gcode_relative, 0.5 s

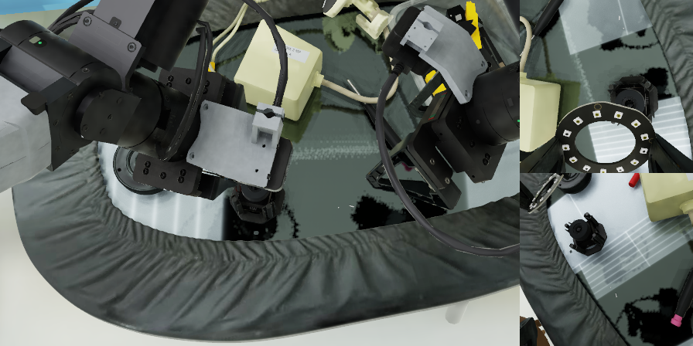R 248 -106 129, 11 66 -75, 80 -51 -32, 97. L 260 48 112, 12 -44 -89, -90 33 -28, 54. Camera -2 0 700, 37 4 -93, -7 -100 -7

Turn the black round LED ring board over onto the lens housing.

T1 G91 G1 X1.0 Y-17.3 Z-4.0 A-10.4 B-3.0 C-0.7 S98.2
T2 G91 G1 X4.0 Y2.9 Z-9.2 A12.1 B3.3 C2.9 S50.3
